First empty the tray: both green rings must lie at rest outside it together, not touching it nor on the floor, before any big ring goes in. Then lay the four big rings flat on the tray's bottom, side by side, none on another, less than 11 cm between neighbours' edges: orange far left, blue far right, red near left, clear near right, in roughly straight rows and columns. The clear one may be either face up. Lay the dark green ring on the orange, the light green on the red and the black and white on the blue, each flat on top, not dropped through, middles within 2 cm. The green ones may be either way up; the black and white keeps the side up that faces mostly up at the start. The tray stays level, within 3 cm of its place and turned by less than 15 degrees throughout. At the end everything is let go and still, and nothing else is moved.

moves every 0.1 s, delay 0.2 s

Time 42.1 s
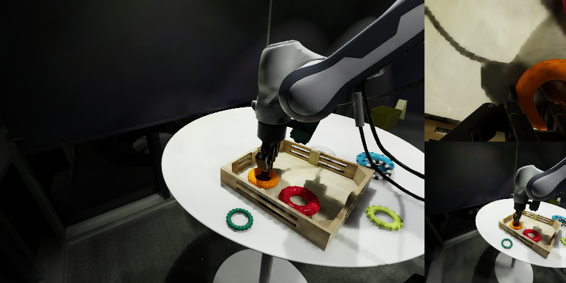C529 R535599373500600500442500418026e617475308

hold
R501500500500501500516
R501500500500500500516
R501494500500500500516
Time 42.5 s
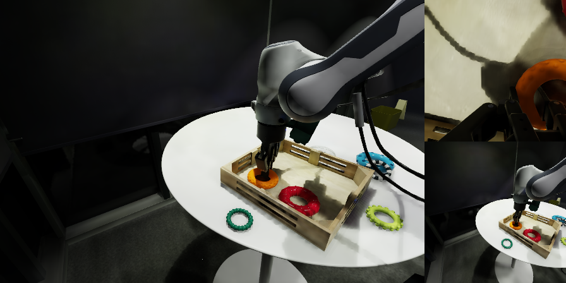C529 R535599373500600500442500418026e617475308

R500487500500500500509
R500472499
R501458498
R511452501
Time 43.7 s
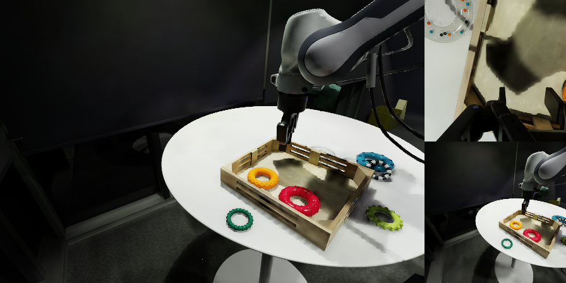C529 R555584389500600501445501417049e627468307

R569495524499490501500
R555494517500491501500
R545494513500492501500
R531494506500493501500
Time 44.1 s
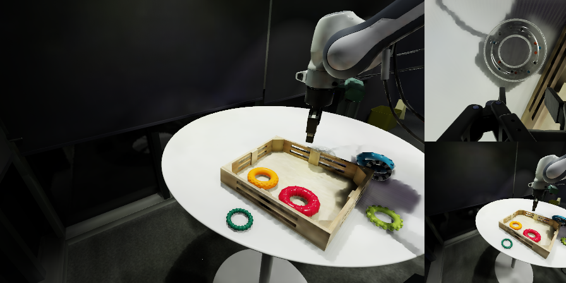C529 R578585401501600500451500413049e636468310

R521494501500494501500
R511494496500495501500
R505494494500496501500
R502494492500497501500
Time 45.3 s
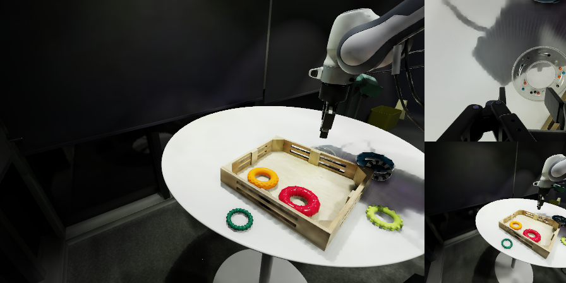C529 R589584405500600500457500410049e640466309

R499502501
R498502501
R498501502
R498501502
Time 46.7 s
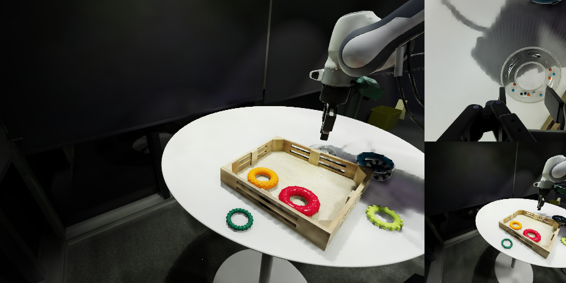C529 R589586404499600500457499410049e640466310

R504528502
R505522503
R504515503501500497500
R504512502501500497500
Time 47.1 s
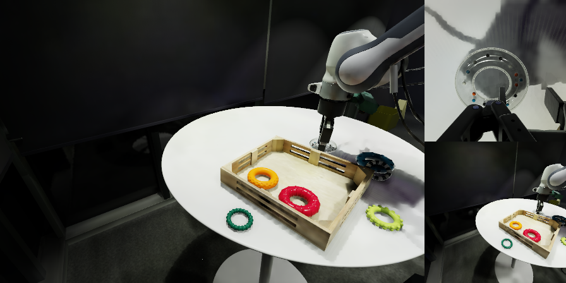C529 R589596403497600499457498410049e640470314

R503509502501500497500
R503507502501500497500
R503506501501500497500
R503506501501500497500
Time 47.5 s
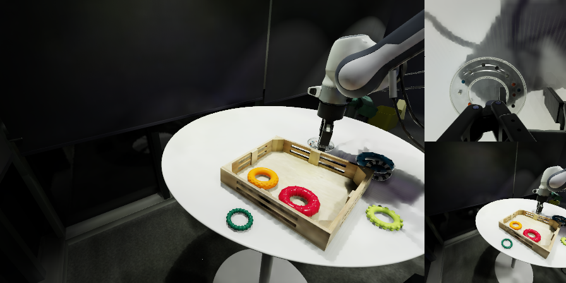C529 R589598404497600499457498410049e640471315

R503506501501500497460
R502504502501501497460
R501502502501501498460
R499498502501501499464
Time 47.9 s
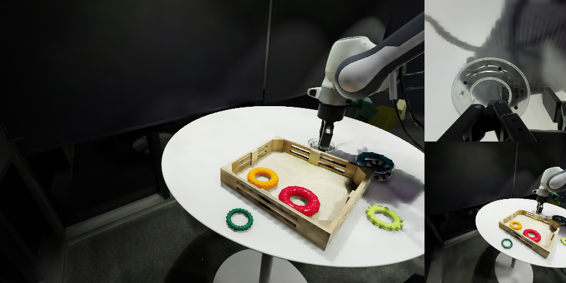C529 R590600403499600499458498409041e640472315

R499498501500501500472
R499498501500500500473
R500498501500500500473
R500498501
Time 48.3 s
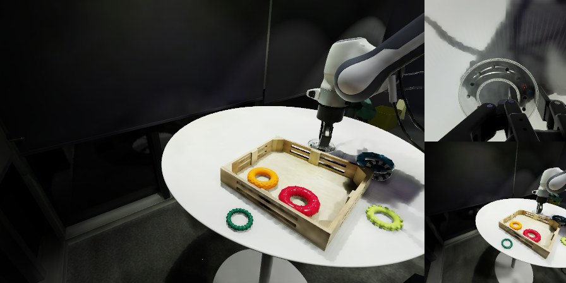C529 R590600404500600500457500410027e639472315

R500498501
R500498501
hold
hold
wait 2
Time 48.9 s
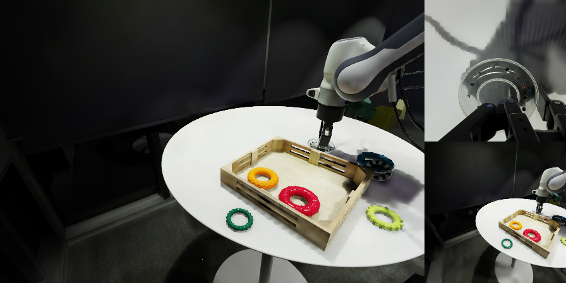C529 R589600404500600500457500410027e639472315

hold
R501494499
R501488499
R501472499
R501456498
R501444496
R499437494
R497446488499497501490
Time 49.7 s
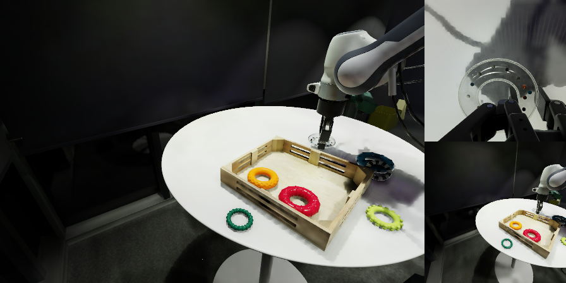C529 R590594406501600501456501410027e639470313

R495457483498495501490
R489474469498488502490
R484488458497483502490
R477497441497475501490
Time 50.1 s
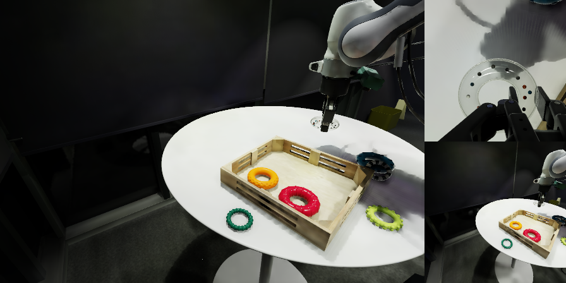C529 R589578405502600502458502409027e640464307

R474499428498470501490
R471501423499467501490
R472502421500467502490
R478512430500470502490
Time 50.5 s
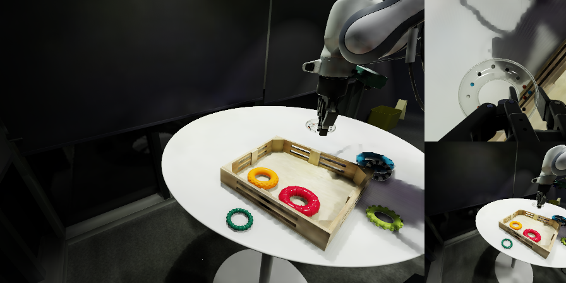C529 R580577392502600499479500402027e639460302

R483521439500474502490
R491532456501481502490
R496540470501486502490
R501539483501491501490
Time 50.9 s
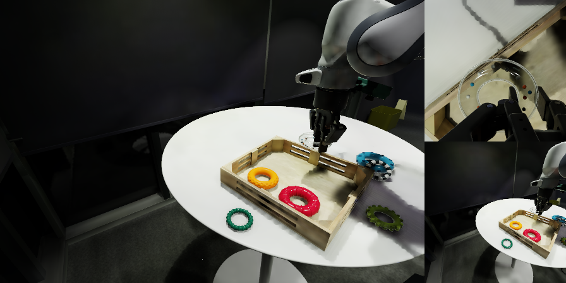C529 R571580373501600499507499400027e638456295

R502537491501494501490
R502531497501496501490
R503528499
R504524500
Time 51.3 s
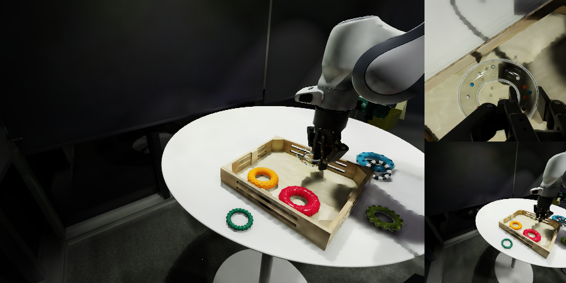C529 R570590367501600499515499401027e637458297

R502519500
R501514499
R500510499
R500506499
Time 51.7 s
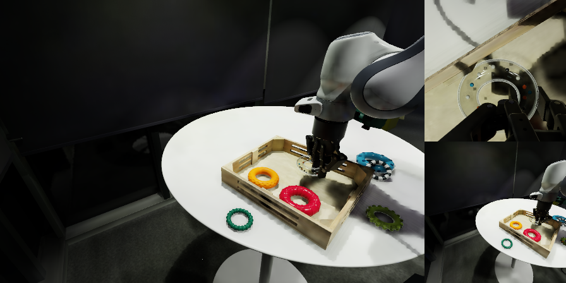C529 R571596367501600499517499401027e636460300

R499504499
R499503499
R499503499
R499503499
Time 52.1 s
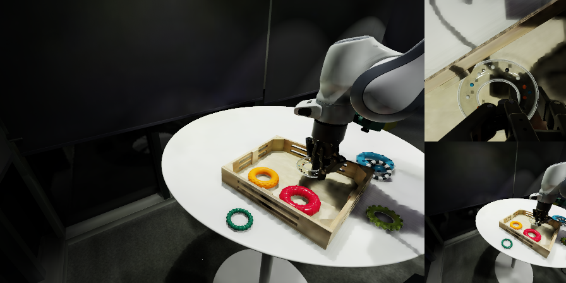C529 R571598367501600499517499401027e636460301

R500503498
R501502498
R501501498
hold
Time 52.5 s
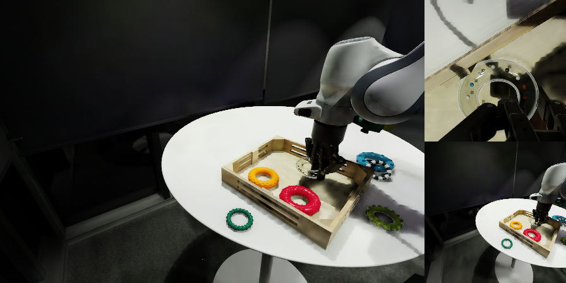C529 R570598368501600500517500401027e635461301

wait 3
R497495503
R494492505
R490493508
R487494511
R487498510
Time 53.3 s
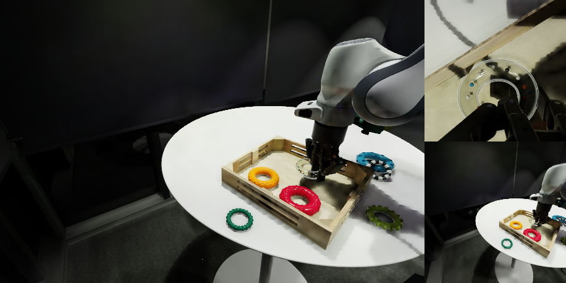C529 R570598368500600500517500401027e635461301

R489503510
R491506508
R493508507
R495506506
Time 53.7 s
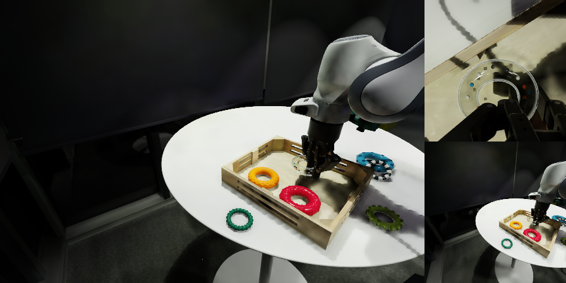C529 R567597369499600502517502401027e635461301

R496504506
R497502505
R498501505
R498501504
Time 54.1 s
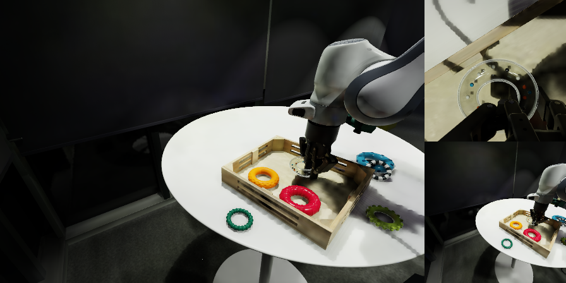C529 R566599370499600501517502401027e634462303

R498501504
R498501503
R498501503
R499501501
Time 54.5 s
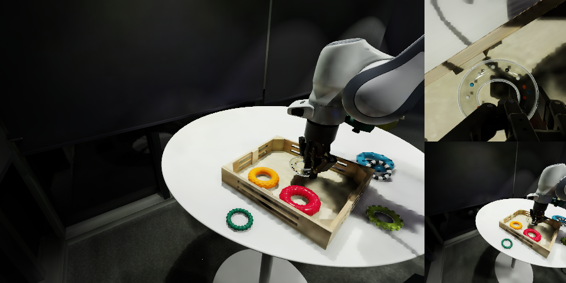C529 R566599370500600501517501401027e634463303

hold
hold
hold
hold
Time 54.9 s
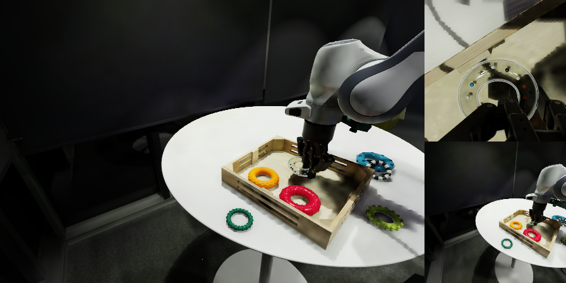C529 R565599371500600500517500401027e633463304

hold
R501497497500503501490
R502495494500505501490
R504490486500512500490
R505485478500519500490
R508484468500526500490
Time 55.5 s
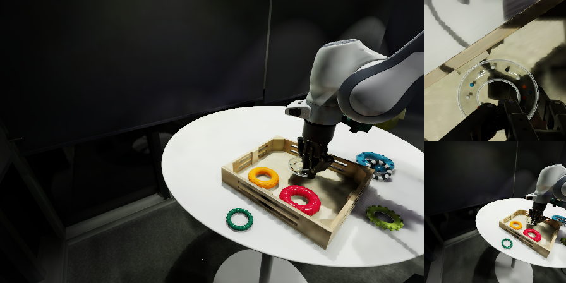C529 R565599371500600500514500401027e633463304

R512484461500531500490
R514489460500530500490
R515494463500527501490
R513498470501522501490
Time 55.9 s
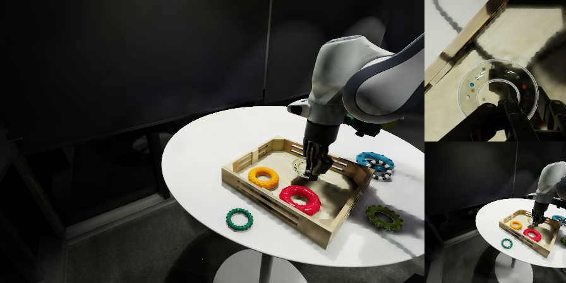C529 R565597365501600499490499401027e633461300

R511501475501519502490
R509502481501515502490
R507502483501512503490
R506501486501510503490
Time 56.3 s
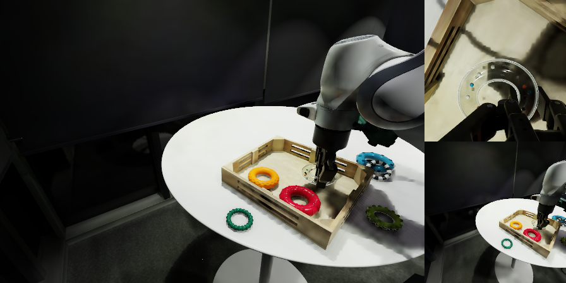C529 R568597358502600499469500405027e633458295

R506501488501508503490
R505499490501506502490
R504498491501505502490
R504497492501504502490
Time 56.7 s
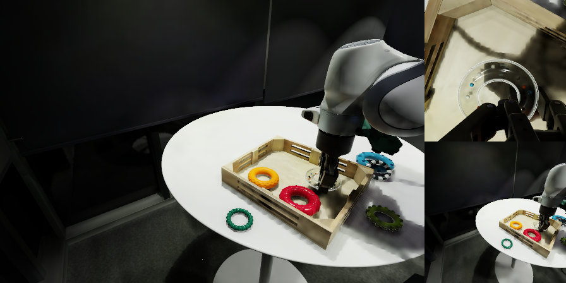C529 R569599355502600499460500408027e633457294

R504497492501503502490
R504497493501502502490
R504497493
R504497494
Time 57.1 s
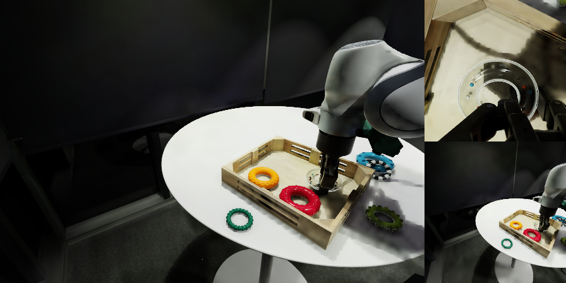C529 R569599355502600499458500409027e632457294

R503497495
R501498498
hold
hold
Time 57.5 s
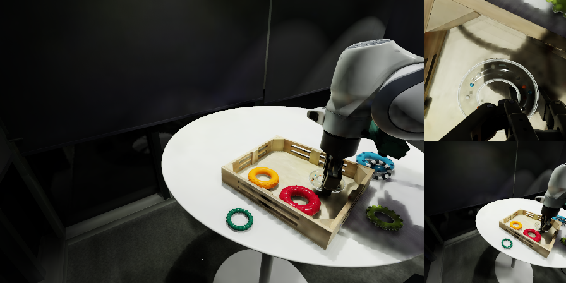C529 R570598353500600500456500410027e633456292

R499501501
R499502501
R499502501
R499502501
R499502501
R499502501
R499502501
R499502501
R499502501500499500516
R499503501500499500516
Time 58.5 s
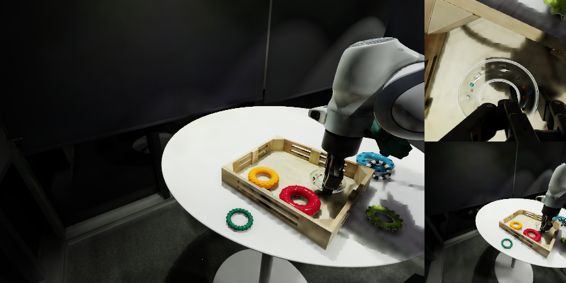C529 R570598353500600500456500410027e633455291

R499497501500499500516
R499491501500500500509
R499477502
R499463501
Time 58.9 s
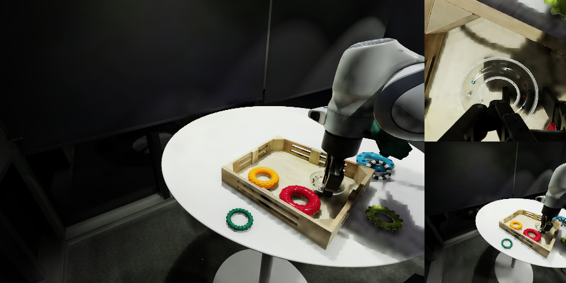C529 R570598353500600500457500410043e633455291

R504455503500502500500
R510451503500504499500
R522460508499511498507
R532470513499517498507
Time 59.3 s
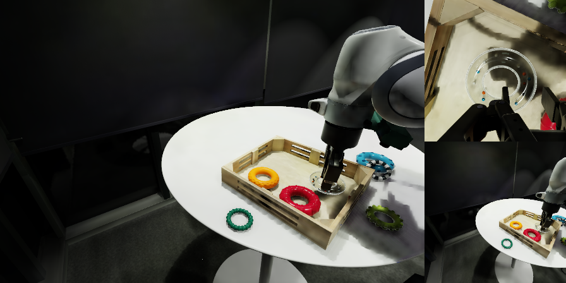C529 R569592354498600500456500410043e635454288

R545482521499525498507
R554491527499532498500
R560496529498537498500
R562498529498539499500
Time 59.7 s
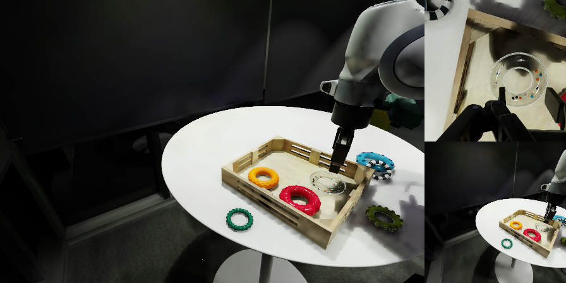C529 R576583360499600501442500418050e638451283

R560498528498539499500
R557498528499538499500
R550497525499535499500
R543497523499532499500
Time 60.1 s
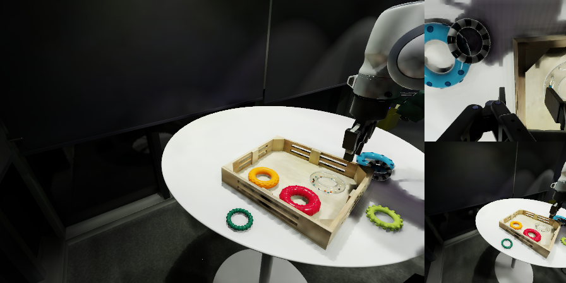C529 R594584371499600501417499444050e642451285

R534497520498527499500
R527498517498523499500
R518499512498518499500
R512500508498514499500
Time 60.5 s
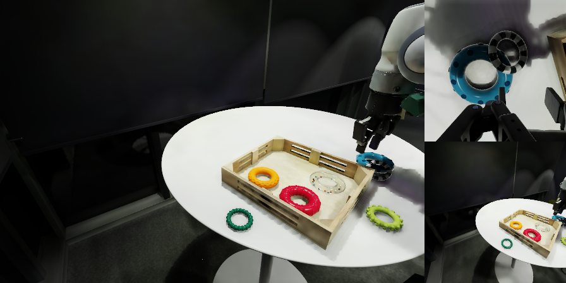C529 R608584378499600502405500470050e644451286

R507500504497509499500
R503500501497506499500
R502500500497505499500
R502499500498504499500
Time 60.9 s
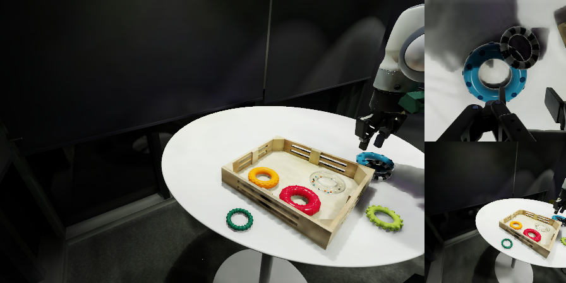C529 R612584381499600502402500480050e645451287

R502499499498504499500
R502499499498503499500
R501499500498503499500
hold
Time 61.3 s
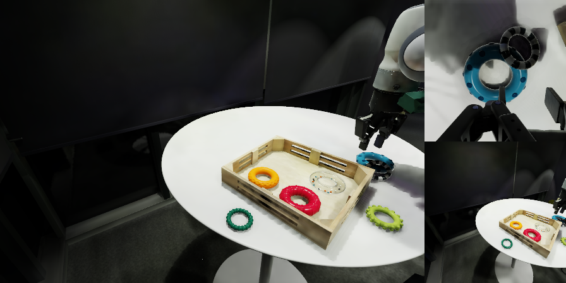C529 R612584381500600501402500482050e645452287

hold
hold
hold
hold
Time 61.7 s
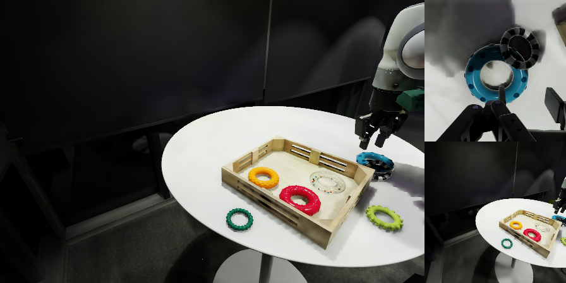C529 R612583381500600500401500484050e645452288

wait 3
R501505500
R501510500
R501522500
R500533500
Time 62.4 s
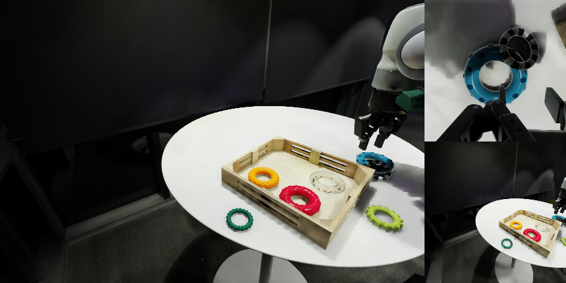C529 R612584381500600499401500484050e645452289

R500536501
R500536501
R500529501
R501523502
